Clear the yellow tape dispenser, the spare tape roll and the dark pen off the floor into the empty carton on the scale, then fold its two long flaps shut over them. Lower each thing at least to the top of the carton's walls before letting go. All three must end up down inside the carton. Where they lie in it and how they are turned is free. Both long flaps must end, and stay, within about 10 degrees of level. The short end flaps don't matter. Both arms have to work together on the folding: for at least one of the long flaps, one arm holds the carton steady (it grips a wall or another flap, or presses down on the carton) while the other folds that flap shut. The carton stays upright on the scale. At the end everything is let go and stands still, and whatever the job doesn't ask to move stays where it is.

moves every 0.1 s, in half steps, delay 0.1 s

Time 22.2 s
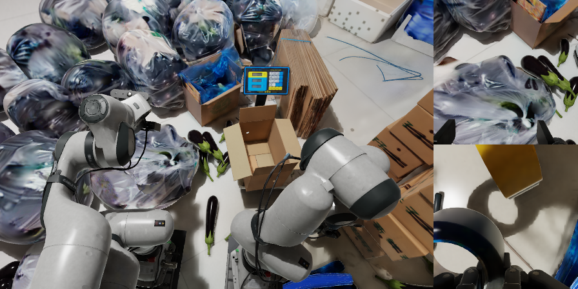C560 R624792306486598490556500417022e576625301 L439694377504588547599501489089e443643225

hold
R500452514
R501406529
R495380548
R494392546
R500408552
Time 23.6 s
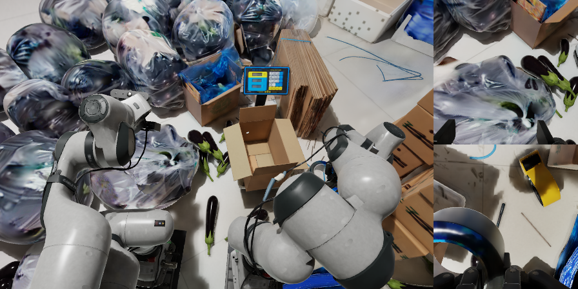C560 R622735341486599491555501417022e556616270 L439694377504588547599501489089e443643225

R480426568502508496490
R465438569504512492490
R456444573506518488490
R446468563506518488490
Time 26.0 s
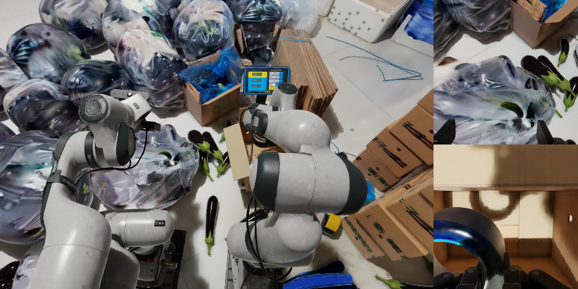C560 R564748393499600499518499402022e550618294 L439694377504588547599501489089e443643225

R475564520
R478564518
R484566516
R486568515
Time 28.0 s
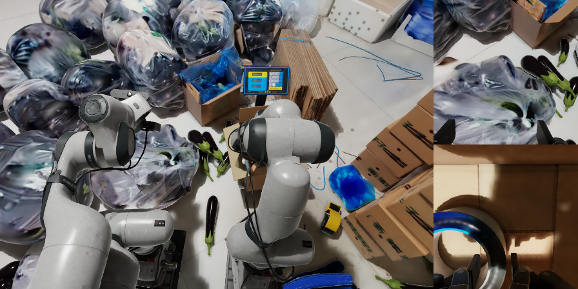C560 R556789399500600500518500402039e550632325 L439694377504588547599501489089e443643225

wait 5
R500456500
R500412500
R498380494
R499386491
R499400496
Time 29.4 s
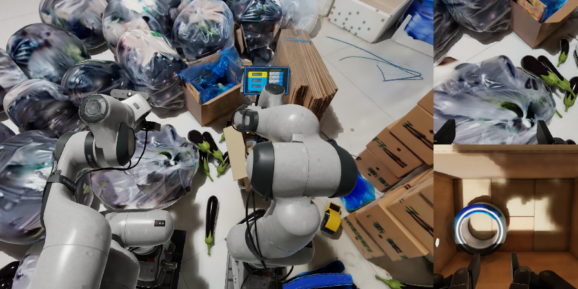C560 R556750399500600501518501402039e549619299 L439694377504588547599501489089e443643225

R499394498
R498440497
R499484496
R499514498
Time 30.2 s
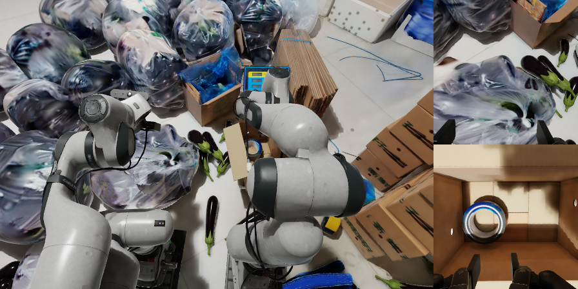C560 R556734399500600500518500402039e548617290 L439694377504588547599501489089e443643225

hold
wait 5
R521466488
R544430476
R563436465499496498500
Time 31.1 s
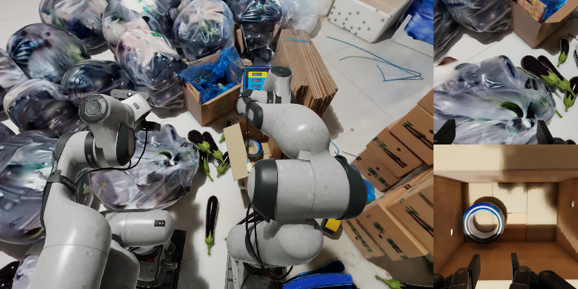C560 R559730398500600500518500402039e548616288 L439694377504588547599501489089e443643225

R564474462498494497500
R555506473498494497500
R556506472498488497506
R557504467497484495506
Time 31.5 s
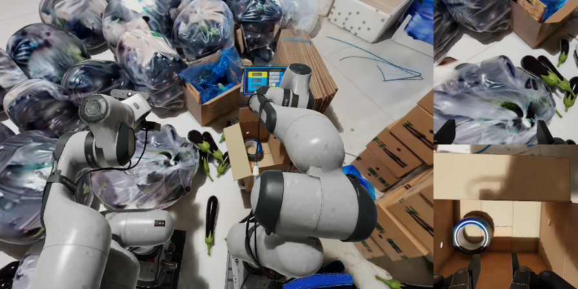C560 R571724391501600499522498402039e549616280 L439694377504588547599501489089e443643225

R556512465497486495505
R556516468498484494506
R557518467495482493506
R555520466495482493506
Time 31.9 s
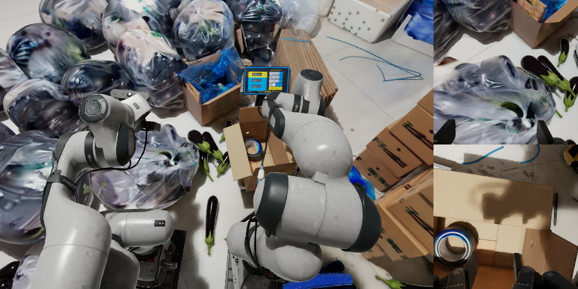C560 R583726383505600496533495406048e550615278 L439694377504588547599501489089e443643225

R553520467497482495505
R556522465497482495505
R553522465497482495500
R550524467497482495504
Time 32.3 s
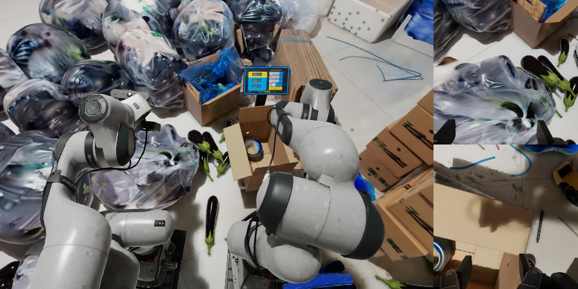C560 R594730376509599493545490412057e551616276 L439694377504588547599501489089e443643225

R548526464497482495500
R549526463497486495500
R548526461498486497504
R545528460498484497505
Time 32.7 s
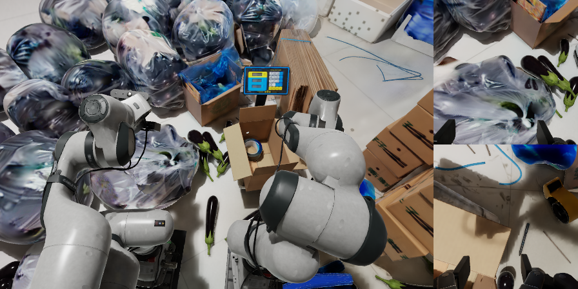C560 R604735368513599491555486418061e552616276 L439694377504588547599501489089e443643225

R544528462498486497505
R540530459499488498500
R538532456500488500500
R539534458500490500500
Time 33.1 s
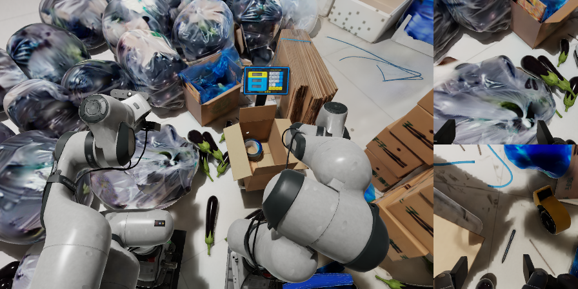C560 R613741360515599491563484424065e553616275 L439694377504588547599501489089e443643225

R536534457499490498506
R536536457499490498506
R536538455502490499500
R536538455502488499500
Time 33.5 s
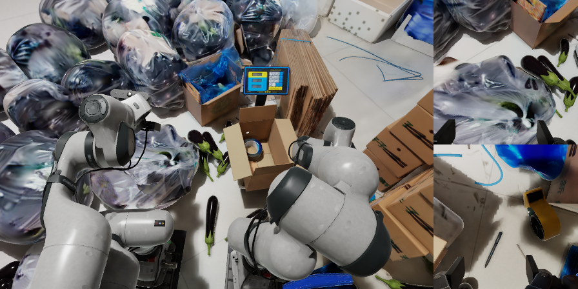C560 R620748350515598491568483429071e555616275 L439694377504588547599501489089e443643225

R535536456499488498500
R534534459497490500500
R536536457499488498508
R536538455498486497507
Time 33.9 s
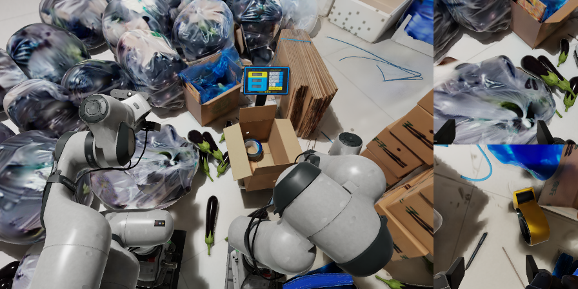C560 R627755341516598491574482435072e557616277 L439694377504588547599501489089e443643225

R533538457498488497505
R533536460496486498500
R535538460496484498500
R535540456498486497500
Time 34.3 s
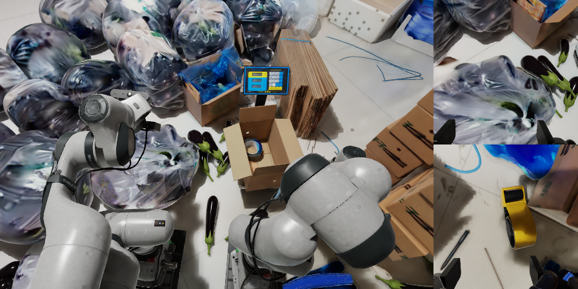C560 R634763331518598490580480443079e561617281 L439694377504588547599501489089e443643225

R533544460498488497508
R529548462496488498508
R530548466496488498505
R526554474499492498500
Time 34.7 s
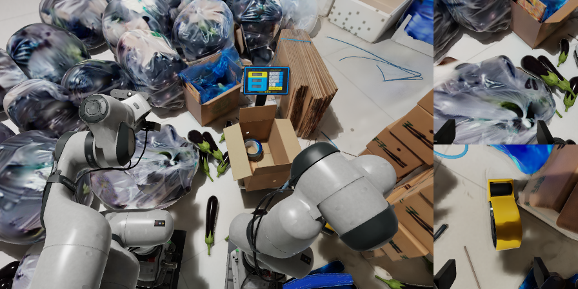C560 R640772323520597489584477451087e567619289 L439694377504588547599501489089e443643225

R520556483499494498500
R516554488
R512538496
R512526496
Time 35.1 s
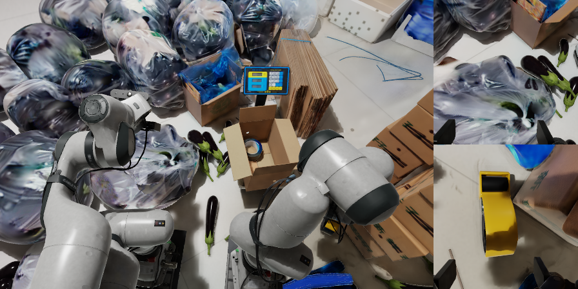C560 R644783319522597489586476454087e575625301 L439694377504588547599501489089e443643225

R512524496
R512526496
R510522497
R509516499
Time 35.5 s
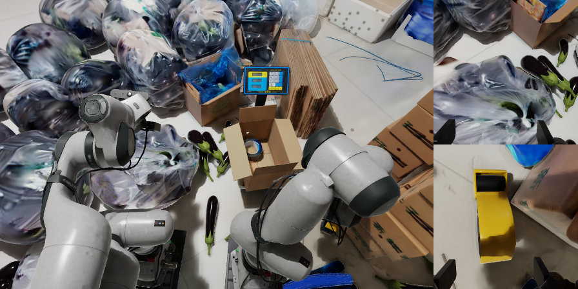C560 R646788318522597489585476454087e579628305 L439694377504588547599501489089e443643225

R507514500
R506516501
R506516501
R506514498
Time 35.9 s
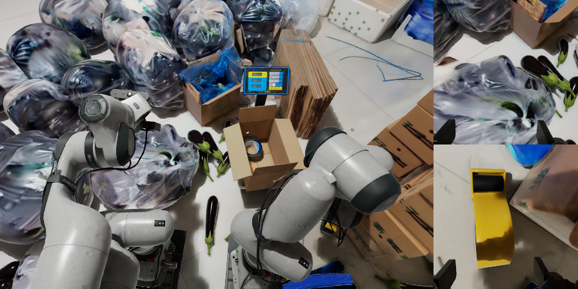C560 R647790317522597489585476454087e582630307 L439694377504588547599501489089e443643225

R504508499
R501504502
hold
hold
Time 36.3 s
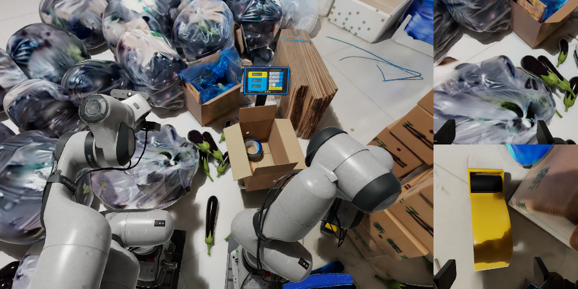C560 R648791317522597489585476454087e584632309 L439694377504588547599501489089e443643225

hold
R503532498
R508560494
R510552497
R507540503
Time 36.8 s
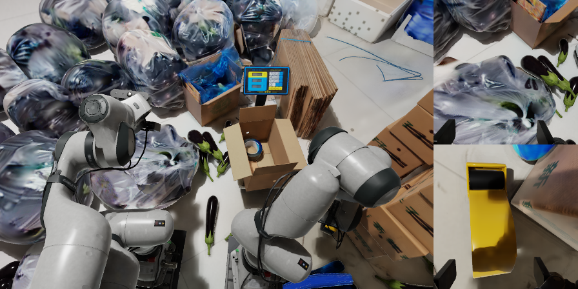C560 R649799316521597489586476454087e588637313 L439694377504588547599501489089e443643225

R501536504
R497548500
R502542503
R504514502502500499460
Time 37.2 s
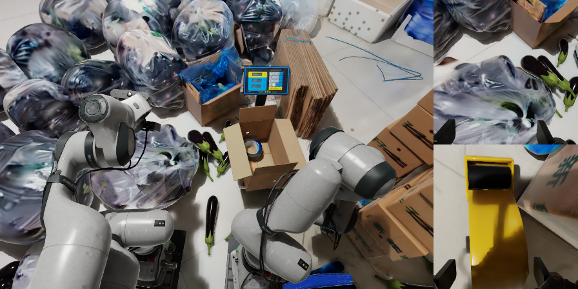C560 R649807316521597489586476454087e592645319 L439694377504588547599501489089e443643225

R501500502500500500460
R498498501500500500460
R498498501500500500460
R498498501500500500460
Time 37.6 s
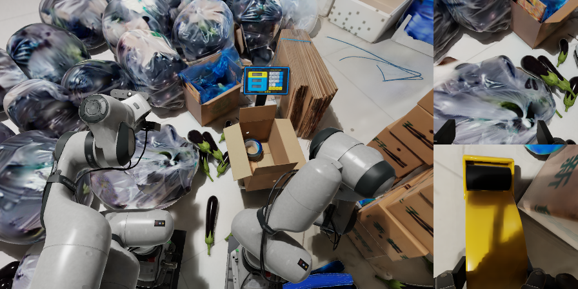C560 R649808316522597489586476454061e593646320 L439694377504588547599501489089e443643225

R499500498500500500460
R499500498500500500460
R499500498500500500460
hold
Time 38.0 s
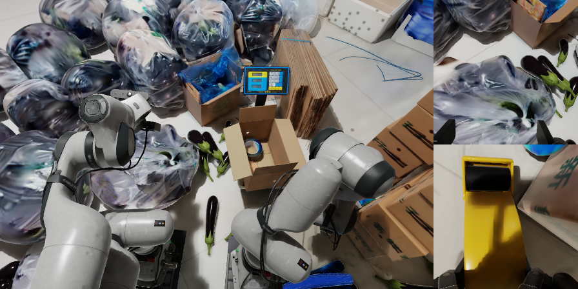C560 R649808316522597490586476454059e593646320 L439694377504588547599501489089e443643225

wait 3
R500488500
R500476500
R494436502
R491404504500500500460
R485384506500500500460
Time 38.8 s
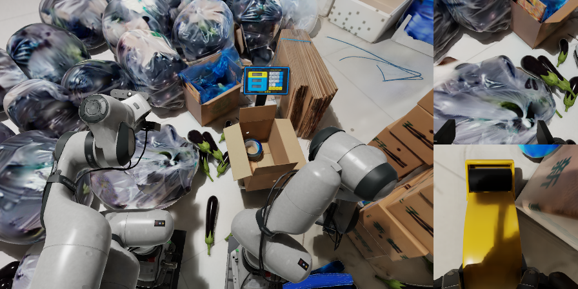C560 R649800316522597490585476454053e589640315 L439694377504588547599501489089e443643225

R486390505500500500460
R492440503500500500460
R498482501
R506506501
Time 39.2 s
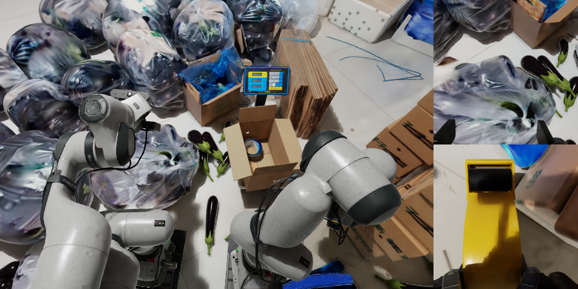C560 R646783317521597489585476454053e576625301 L439694377504588547599501489089e443643225

R508500504
R506494505
R502496503
R502498503
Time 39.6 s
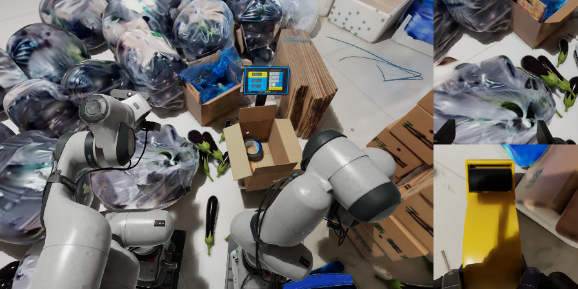C560 R646784317522597489585476454053e577626302 L439694377504588547599501489089e443643225

hold
hold
hold
hold
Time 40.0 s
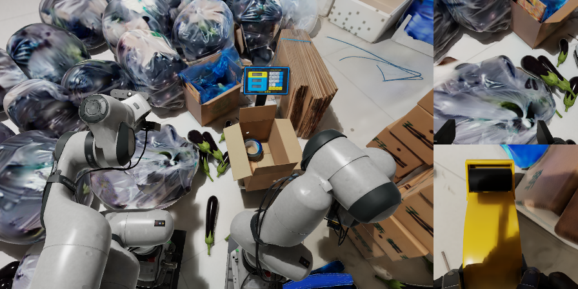C560 R647784317522597489585476454053e576625300 L439694377504588547599501489089e443643225

hold
R490454510
R479408522
R461384535
R453400538500500503490
R453418548
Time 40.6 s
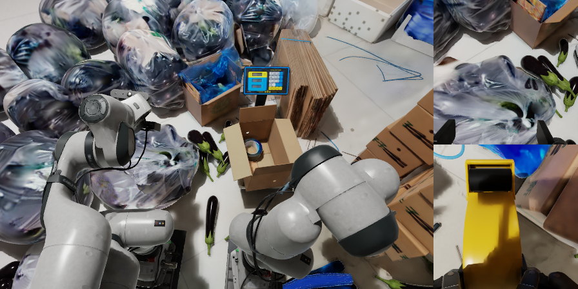C560 R642766323522597490586476454053e564618283 L439694377504588547599501489089e443643225

R451416555500500503490
R448414554
R448416551502500503490
R448420551
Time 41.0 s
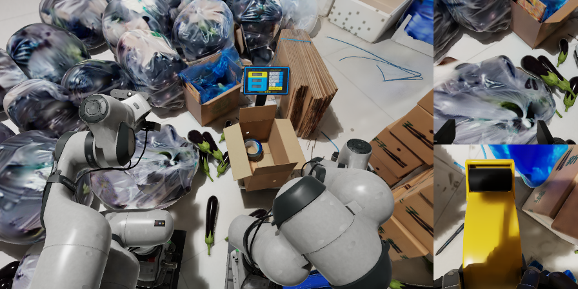C560 R631748334520598491586478455053e554616267 L439694377504588547599501489089e443643225

R447418550
R446416548501500502490
R446416548504500502490
R445416547505500504490
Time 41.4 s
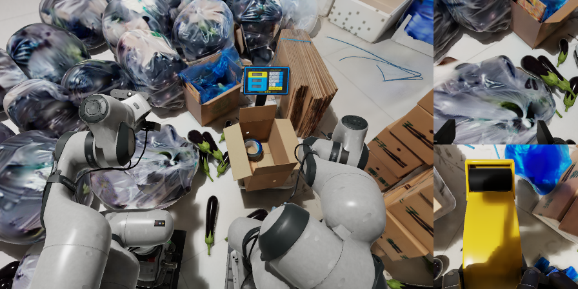C560 R620730345519598493587480455053e549618256 L439694377504588547599501489089e443643225

R442414546506500501490
R440420547506500501490
R440428543504500502490
R440454540503500505490
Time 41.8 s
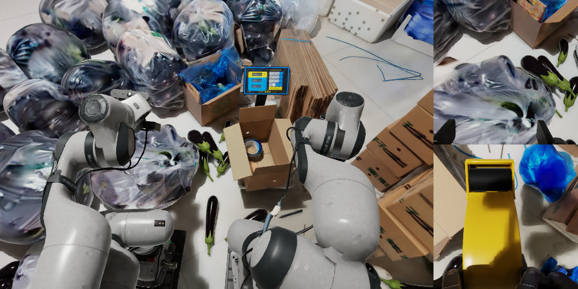C560 R608713354518598498588483455053e546620250 L439694377504588547599501489089e443643225

R443470538502500506490
R447482533503500505490
R445492534502500506490
R441502534500500507490
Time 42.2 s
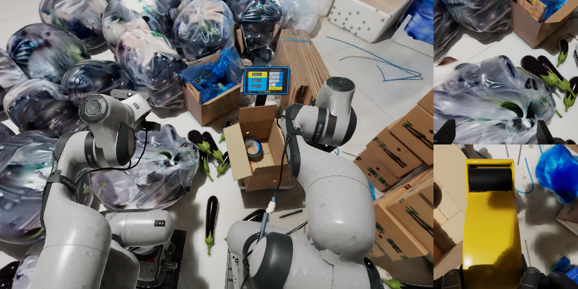C560 R596706362514599500589488455053e547620250 L439694377504588547599501489089e443643225

R440512533500500507490
R444520532499500506490
R443528530500500507490
R446534531500500507490
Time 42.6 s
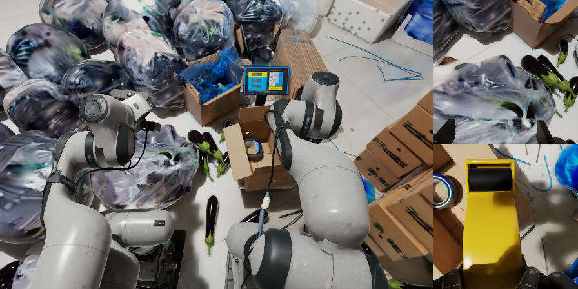C560 R583709367508600500590492456053e548619253 L439694377504588547599501489089e443643225

R451540527500500507490
R455548520
R457552518501500504490
R464558515
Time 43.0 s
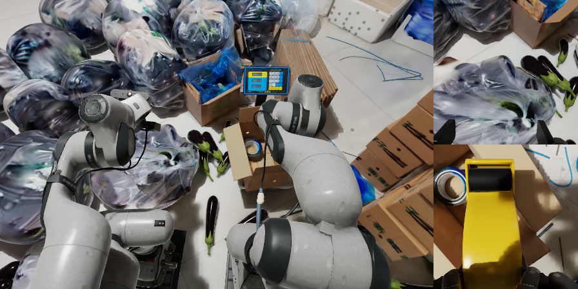C560 R573718372504600500590496457053e549617259 L439694377504588547599501489089e443643225

R471562508501502504490
R477564506
R482566506502500503490
R485566503
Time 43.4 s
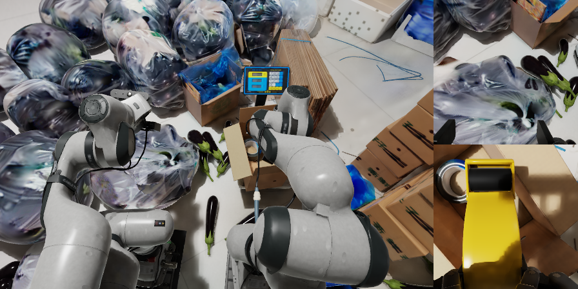C560 R567730373501600500590499457053e549616264 L439694377504588547599501489089e443643225

R488570501
R491570501
R492570503
R494570502
